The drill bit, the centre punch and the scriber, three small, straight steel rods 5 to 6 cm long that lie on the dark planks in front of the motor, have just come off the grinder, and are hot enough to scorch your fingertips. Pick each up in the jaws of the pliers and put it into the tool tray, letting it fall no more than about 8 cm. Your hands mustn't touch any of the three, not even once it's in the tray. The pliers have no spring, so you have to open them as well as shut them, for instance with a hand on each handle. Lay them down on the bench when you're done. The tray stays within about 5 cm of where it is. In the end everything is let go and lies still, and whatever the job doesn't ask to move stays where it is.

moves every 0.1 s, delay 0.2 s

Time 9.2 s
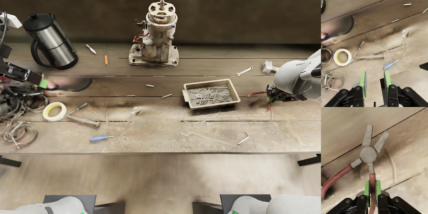C560 R630654346506599512588501453013e594514257 L411590323514594532594498465036e400526182

R460485474500508499490 L529515509492517496500
R457486474500508499490 L531516509492518496500
R456486475501508498490 L532518510493519495500
R460487476501507498490 L529516509493518495500
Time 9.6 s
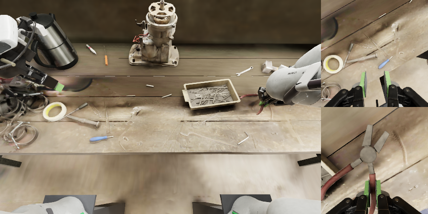C560 R618653341506599511584501447013e590512251 L419596325520595522586494450036e396521191

R457487476501508498490 L531518510494518495500
R456488475501508498490 L532519512494518495500
R460488477501508498490 L531517512495517495500
R458488477501508498490 L532519513496517494500
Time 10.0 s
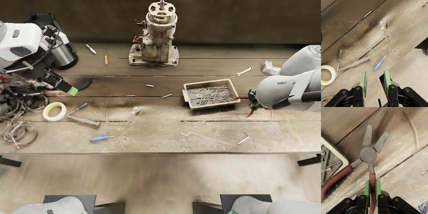C560 R606653337507599510580500440013e587511246 L428603325526596512576487436036e394516201

R458488476501509498490 L534521514497518493500
R461488477501508498490 L532520514497517493500
R459489477501509497490 L533522514498517493500
R459489477501509497490 L534522515498517493500
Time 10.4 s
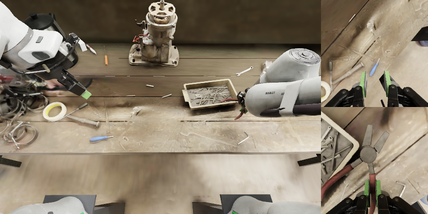C560 R591654332507599509575501434013e584510243 L438610327533595501561480423036e394512214

R461490478501509497490 L533521515499516493500
R461490478502509497490 L533522515500516493500
R460491479502509497490 L534523515500516492500
R464491480502509497490 L531521514501515492500
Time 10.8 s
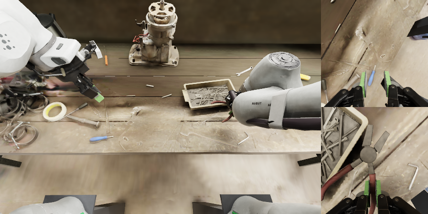C560 R579654329507599508570501428013e581510240 L446616328537593494548475416036e396510223

R463492481501509497490 L531521514501514492500
R462492482501510497490 L531521515502514492500
R466492484501509497490 L528519514502513492500
R463493485502509497490 L529520514502513492500
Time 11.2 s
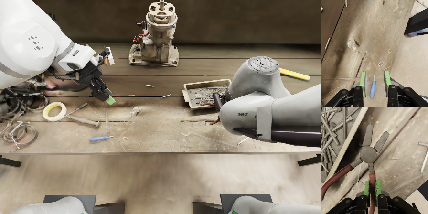C560 R564655324509599507563500422013e578510239 L456624329544589487531472409036e402510235

R461494487502510498490 L529521514503513491500
R466494490501509498490 L526518513503511492500
R464497492501509498490 L527520512503511492500
R461499494500510498490 L529520512503512491500
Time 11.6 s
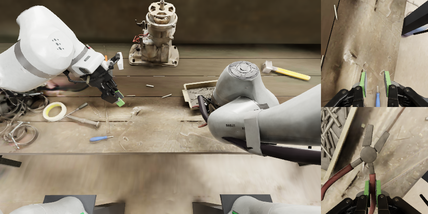C560 R554656321509599507557501418013e576510239 L463629331548586483518471406036e407510242

R467501496500509498490 L526517511503510492500
R464504497500509498490 L528519510503511490500
R462506498500509497490 L531520510503513489500
R470505499500507497490 L526516509502511490500
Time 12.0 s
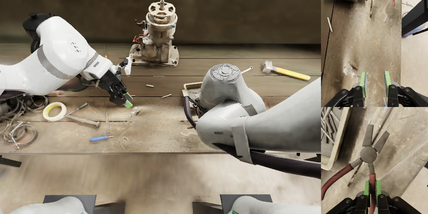C560 R543656319510599507550501414013e574510241 L470635332553583480507473404036e414512250

R466506498500508497490 L529519509503512490500
R463507499500508497490 L533521509504512488500
R471505500500507497490 L528516508503510489500
R467507499500508497490 L530520508504511488500
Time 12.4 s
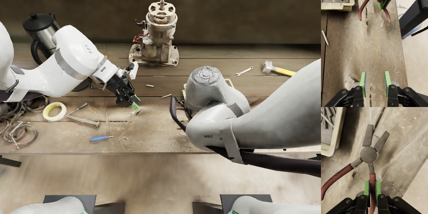C560 R532659318510599506544501410013e573512247 L477640333558578476493476403036e421515257

R465509499501508497490 L532521509504512486500
R472507500501507497490 L527516509504510488500
R469510499501507497490 L529520510504511486500
R470511500501507497490 L530520510504511485500
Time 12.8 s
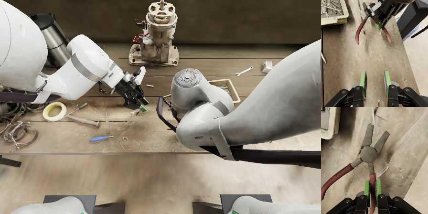C560 R520662317510599504537500407013e571514255 L486647334563572471478481404036e428520265

R476509501501507496490 L526517509504510486500
R479509502501506496490 L524517509504509486500
R484509503502505496490 L522514509504507487500
R488508504502504496490 L521511509503506488500
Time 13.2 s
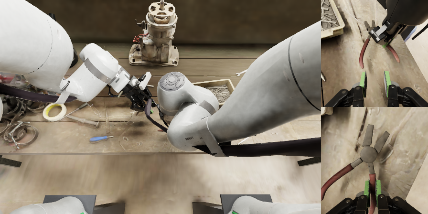C560 R512665316510599502532499405013e569517261 L492653334568566467467487406036e433524272

R492507504502504496490 L518509508503505489500
R496504504502503496490 L515505508502504491500
R498503504503502496490 L512503507502503491500
R500502504503502496490 L511502507502503492500
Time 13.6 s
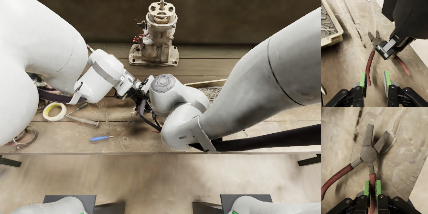C560 R507668316510600501528498404013e567519266 L497657335571561464460493408036e436529277

R500502504503502496490 L511502506502503492500
R499503504503502496490 L512502506502503492500
R499503504503502496490 L512503506502502492500
R500502504503501496490 L510502506501501493500
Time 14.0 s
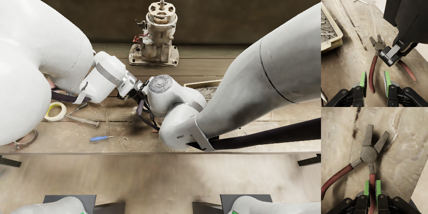C560 R505669316509600500527498404013e566520268 L500659335572558463456496410036e437532280

R502501504503501496490 L507500506501501494500
R504499504504501496490 L505498505501500495500
R505498504504501496490 L504497505501500496500
R505497504504500496490 L504496505500499496500
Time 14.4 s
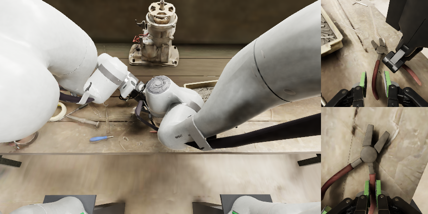C560 R504670316509600500526497404013e565521269 L501660335573557462455498411036e437533281

R504497504504500496490 L504496504500499496500
R504497503503500496490 L503497504500499497500
R503497502502501497490 L501499503
R503497501
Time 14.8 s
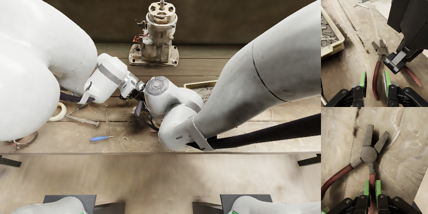C560 R505670317512599502526499403013e565521269 L502659336575555462456499410036e437534282

R502497501
R503497500
R502498500
R502498500
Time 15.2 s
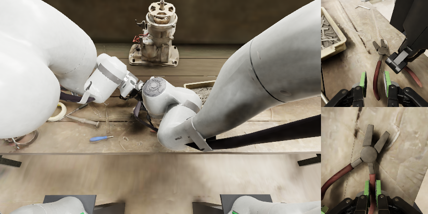C560 R505670317513599503525499403013e564521269 L502659337575554463456500410036e437534282

R502498500
R502498500
R501498499
R501498499
R501499498
R501500498
R501501497
R501501497
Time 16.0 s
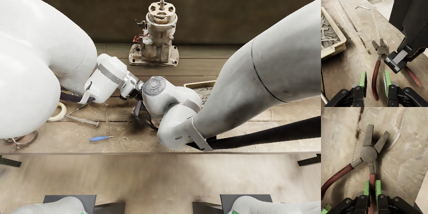C560 R506670317514599503525500403013e564521268 L502659337575554463456500410036e437534282

R501500498
hold
hold
hold
hold
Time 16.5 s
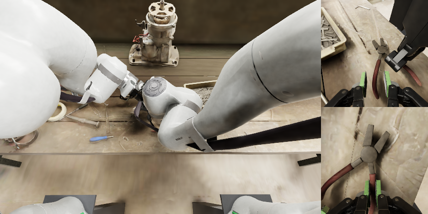C560 R506670317514599503525500403013e565521268 L502659337575554463456500410036e437534282

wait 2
L502508500501501500500
L504514501501502500500
L505517501
L505520502
L505520503
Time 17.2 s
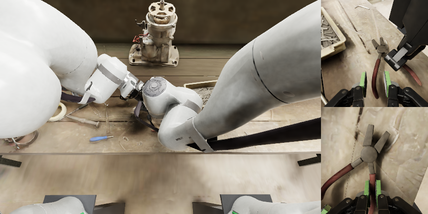C560 R506669317514599503525500403013e565521268 L502660336575554462455500411036e437535283

L504518503
L503516503
L503512503
L502511504
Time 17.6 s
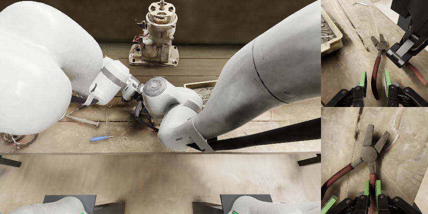C560 R506669317514599504525500403013e565521268 L503665336574554461454499411036e439538285

L502511504
L502510504
L502510504
L501509504
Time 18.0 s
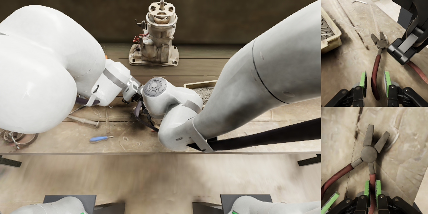C560 R506669317514599504525500403013e565521268 L503667336574554461454499411036e440539286

L501507504
L501506504
L501504504
L501504504e494502505
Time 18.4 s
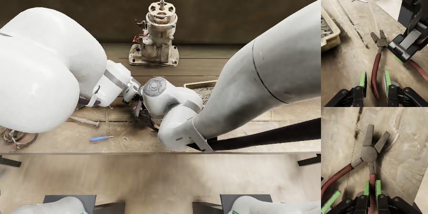C560 R506669317514599503525500403013e565521268 L503668336574554461454499411036e440540287

L501503503
L500502502
hold
hold
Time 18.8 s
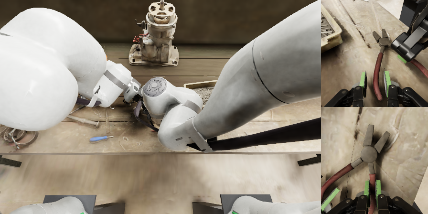C560 R506669317514599503525500403013e565521268 L504669337575554462455500411036e439540287

hold
L500501498
L499501498
L499501498
L499501498
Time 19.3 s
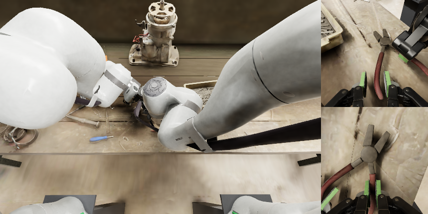C560 R506669317514599503525500403013e565521268 L504669337575554462455501411036e439540288

L498501499
L499500499
hold
hold
hold
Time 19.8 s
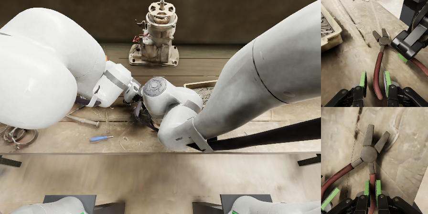C560 R506669317513599503525500403013e565521268 L503669337575555462454501411036e439540288

L500500500500500501464
L500500500500500501464
L500499500500500501464
L500499500499500501478
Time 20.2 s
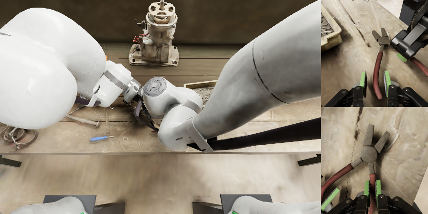C560 R506669317513599503525500403013e565521268 L503669337574555462454501411019e439540288

L500499499499500501482
L500499499499500500483
L500499499499500500483
hold
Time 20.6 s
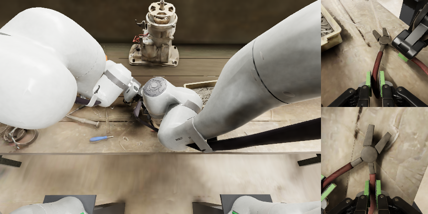C560 R505669317513599503525500403013e565521268 L503669337574555462454501411017e439540288

hold
hold
hold
R499488502 L498486500
R497474503500500501490 L496473501500499500490
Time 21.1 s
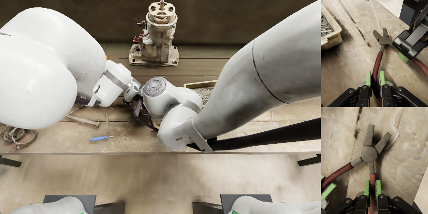C560 R505669317513599503525500403013e565521267 L503669337574555462454500411017e438540288

R482462513501498505490 L480460510501498505490
R468453522503497509490 L465450519502497508490
R460457528504496511490 L455452522503496511490
R459465529504496511490 L452460521503496511490
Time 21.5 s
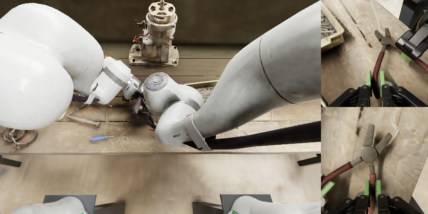C560 R502663319508600502526500404013e566519265 L500664341572558462454498411016e437537286

R460475527503496511490 L453471518502495511490
R473486517502498508490 L467483509501496508490
R472491518501498508490 L467488509501497509490
R468493520500498509490 L464490511501497510490
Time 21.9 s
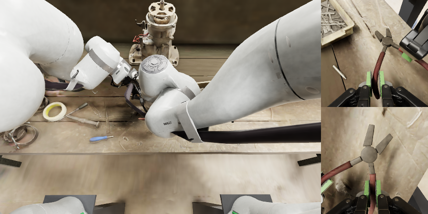C560 R490653327496600507530508405013e566518264 L488653349566567466458495409016e432531281

R463493524500497511490 L458489516502497512490
R459491530500497512490 L454486521502496513490
R458490532500497513490 L453485524502496513490
R459491532500497513490 L455486523502497513490
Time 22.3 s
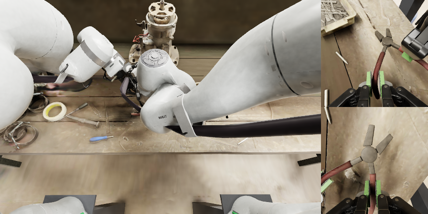C560 R481651331486599508532512406013e566520267 L479650353559574468461491408016e430529279

R459491532499497513490 L456486523502497513490e490495498
R458492531499497513490 L456487523501498513490e491497500
R460492530499497513490 L457487522501498512490
R458492532499497513490 L456486524501497512490
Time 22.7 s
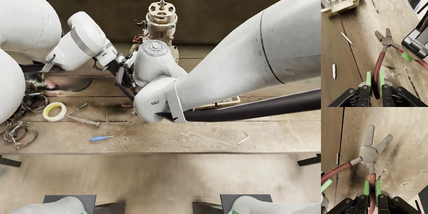C560 R471647339473596508534518408013e566523273 L467646361550582471466488407016e429528279

R457491533499496514490 L455486524500497512490
R459492531499497513490 L457487523500498512490
R458493532499496514490 L457488524499498512490
R458495533499496515490 L457490526499498513490
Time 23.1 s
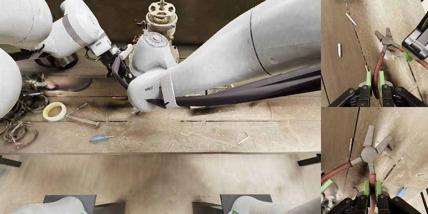C560 R460643347461592508535523409013e566528280 L456641368540588474471485405016e427528279

R461498532498497514490 L461493524498499512490
R462505532498497514490 L462501525498499512490
R464511530498497513490 L465507523498499511490
R467515528498498512490 L468511520498499509490
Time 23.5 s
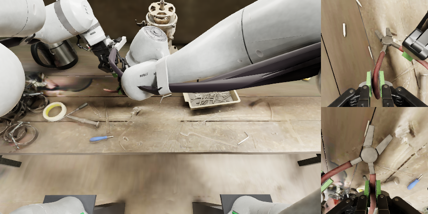C560 R450640354450586507536528411013e566535287 L446637376529593476477482404016e427529281

R472514523498498510490 L474511516497500507490
R479516517498499507490 L481513510497501505490
R486517512498500505490 L488514505498501502490
R490517509498500503490 L492514501
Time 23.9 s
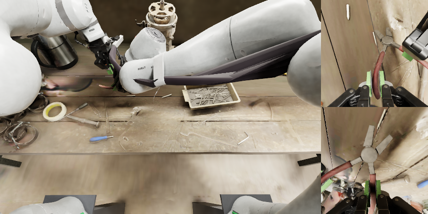C560 R443644360442581505536531412013e566544294 L438641381521595476481480404016e428533285

R492516507 L494513499
R492515507 L495511500
R493515508 L495511500
R493516508 L496512500
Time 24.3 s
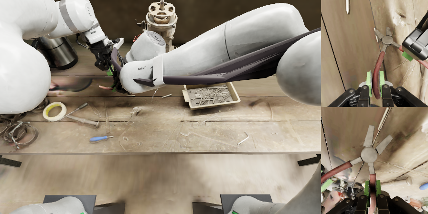C560 R443647360441581503536530412013e566547297 L438644381520595475481478404016e429535287

R493516508 L496512500
R494514508 L496510500
R494512508 L497507501
R495510508 L497505501
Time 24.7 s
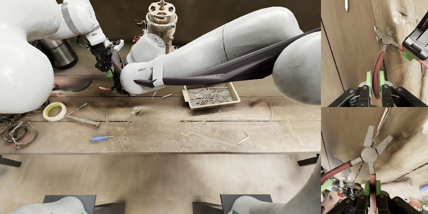C560 R442649359441580503536530412013e566548297 L437646381519595474482478404016e429536288

R495508508 L498504501
R495508508 L498503501
R495508508 L498503501
R495508507 L498503500
R496507506 L499502499499502498490
